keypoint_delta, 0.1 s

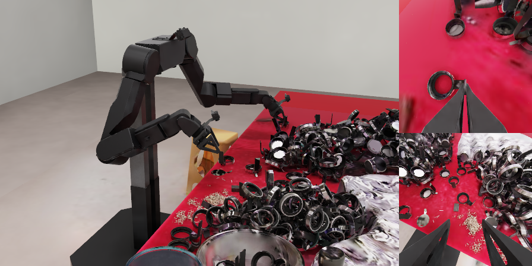R 64 626 1557, 74 67 0, 0 0 -100, 60. L 462 768 2328, 65 75 8, -1 12 -99, 4. Base. Camera 835, 0 34 94, 100 0 0

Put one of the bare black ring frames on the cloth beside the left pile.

R500500500501499500500500500 L500501500500504473500497529 B500500500
